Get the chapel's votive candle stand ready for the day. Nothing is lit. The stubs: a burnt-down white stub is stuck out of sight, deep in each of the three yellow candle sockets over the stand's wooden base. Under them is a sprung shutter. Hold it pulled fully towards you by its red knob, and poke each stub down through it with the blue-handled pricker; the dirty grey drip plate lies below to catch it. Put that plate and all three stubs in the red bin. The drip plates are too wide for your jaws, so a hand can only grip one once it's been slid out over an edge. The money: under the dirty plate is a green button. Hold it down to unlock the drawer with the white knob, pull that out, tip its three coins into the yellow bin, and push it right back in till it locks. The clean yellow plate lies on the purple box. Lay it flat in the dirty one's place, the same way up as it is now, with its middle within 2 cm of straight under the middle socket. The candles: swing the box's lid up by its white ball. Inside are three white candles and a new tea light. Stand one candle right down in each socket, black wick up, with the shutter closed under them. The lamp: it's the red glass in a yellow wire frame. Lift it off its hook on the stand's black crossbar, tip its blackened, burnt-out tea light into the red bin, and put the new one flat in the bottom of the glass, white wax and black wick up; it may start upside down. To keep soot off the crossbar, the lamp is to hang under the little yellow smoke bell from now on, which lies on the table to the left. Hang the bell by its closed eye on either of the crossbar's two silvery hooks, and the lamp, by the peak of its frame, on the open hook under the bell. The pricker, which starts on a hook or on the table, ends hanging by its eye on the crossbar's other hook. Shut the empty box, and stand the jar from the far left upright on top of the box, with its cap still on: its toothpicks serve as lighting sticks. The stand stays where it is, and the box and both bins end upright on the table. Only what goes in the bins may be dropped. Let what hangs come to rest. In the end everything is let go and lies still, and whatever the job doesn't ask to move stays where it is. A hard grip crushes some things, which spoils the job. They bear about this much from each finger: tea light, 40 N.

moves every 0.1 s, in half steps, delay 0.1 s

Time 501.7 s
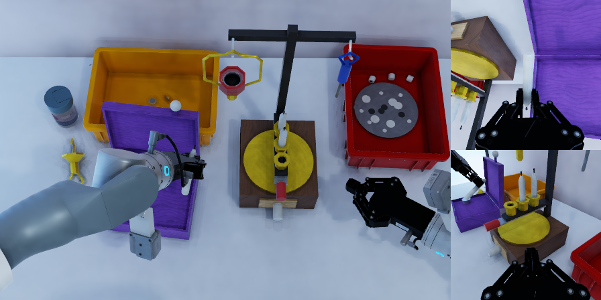C564 R549736352420518558559500581000e632712240 L487732360531579553408513536011e412652273

L552468495531512482490
L550468495531510482490
L550470493529510484490
L550472493531510484490
L550474493531510484490
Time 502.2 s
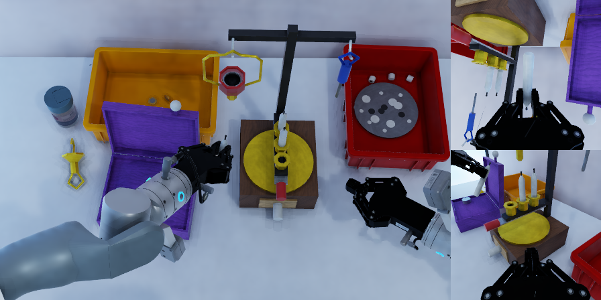C564 R549736352420518558559500581000e632712240 L500721361547554570414513549011e409656270

L553482491531508486490
L554484493533506488490
L558488493531506488490
L556492493529504488490
L534500496518502493490
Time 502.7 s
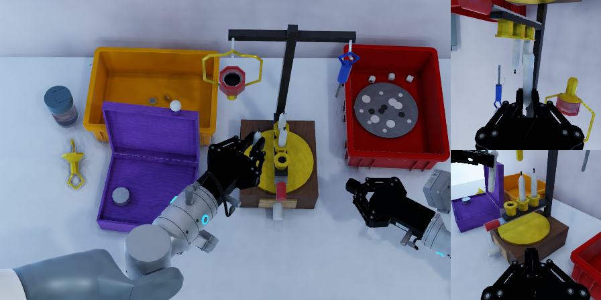C564 R549736352420518558559500581000e632712240 L514713361557522579418506557011e411663274

L528504496514502495490
L528494502518502495490
L530498498516502495490
L524498499512500495490
L514502499506500496490
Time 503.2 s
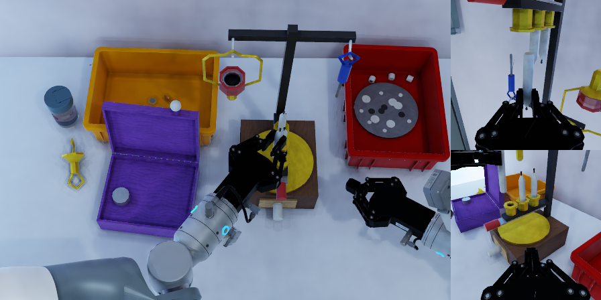C564 R549736352420518558559500581000e632712240 L521711361559506581419501559011e417668279

L506510498e504518500
L502514500
L502516500502500500490
L504514502
L504516502502500498490
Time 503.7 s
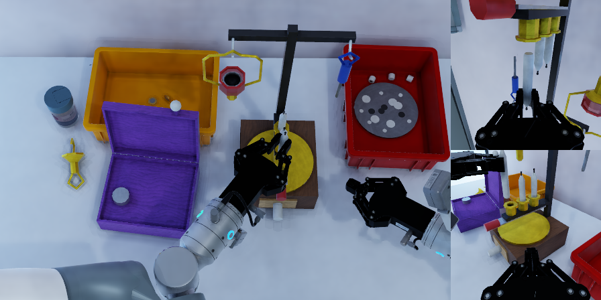C564 R549736352420518558559500581000e632712240 L523713360559503581419500559011e419671280

L502514500
L500510498
hold
hold
hold
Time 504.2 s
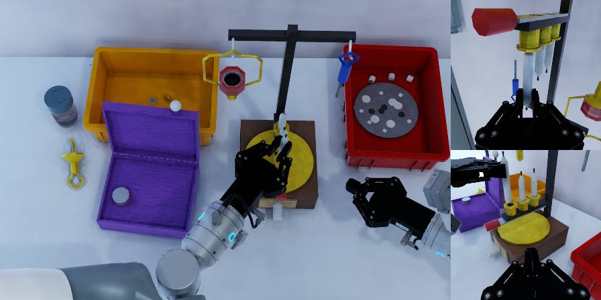C564 R549736352420518558559500581000e632712240 L523715360559502581419500559011e420673281

L502506500
L502510500
L500514500502500498490
L500514500
L498518500
L500518500
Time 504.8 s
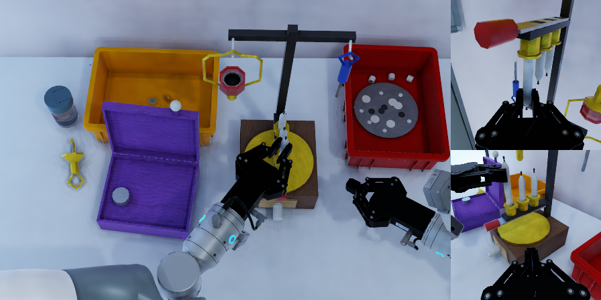C564 R549736352420518558559500581000e632712240 L524717361559500581419500559011e421675281

L500520500
L498516498
L498508498
L500506498
L500506498
L498506498
L498506498
L500506498
L500504498
L500504498
L500504498
L500504498
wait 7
L500510500
L500518500
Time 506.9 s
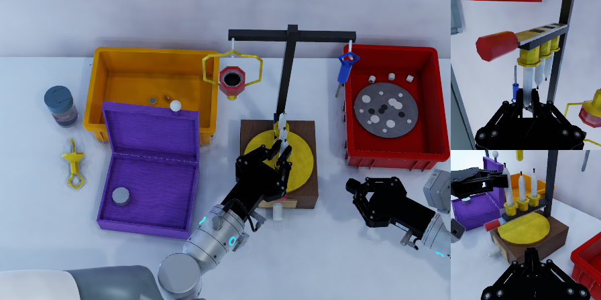C564 R549736352420518558559500581000e632712240 L524720361559500581419500559011e422676282

L500518500
L500516500
L500516500
L500518500
L500512500
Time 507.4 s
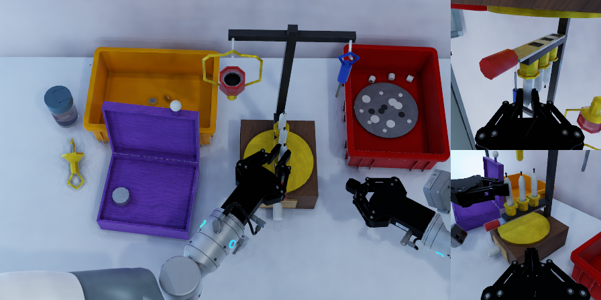C564 R549736352420518558559500581000e632712240 L524723361559500581419500559011e423678282

L500506500
L500506500
L500506500
L500506500
L500506500
L500506500
L500506500
L500506500
L500506500
L498506500
L498506500
L500506500
L500506500
L498506500500500502514
L498506500500500502513
L500504500500500502510
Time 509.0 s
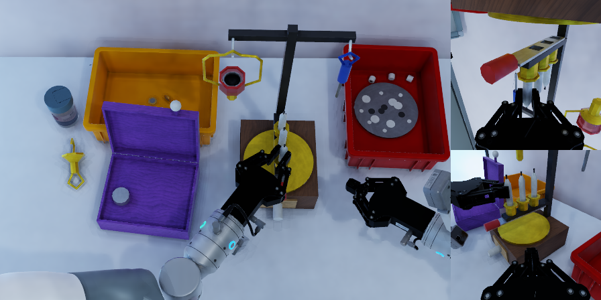C564 R549736352420518558559500581000e632712240 L523725360559500580420500559017e423678282

L502488504
L502490504
L500492504
L500494502
R472496492498500498540 L481488483500500500526
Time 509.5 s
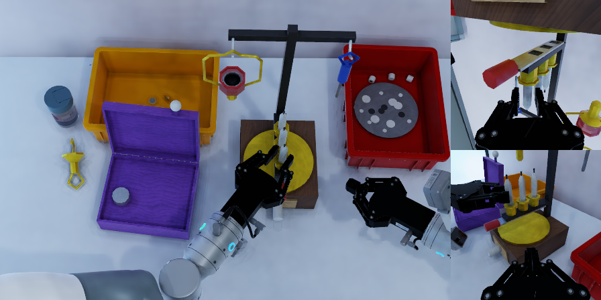C564 R549736352420518558559500581000e631712240 L523726360559501580420499559022e422678282

R443490487494500494540 L462482462500502500526
R425484480494498492537 L449482453500502502515
R451486485498498496518 L466490470
R451488485498496496506 L461492476498504504500
R441490487494498492500 L450490469498510506500
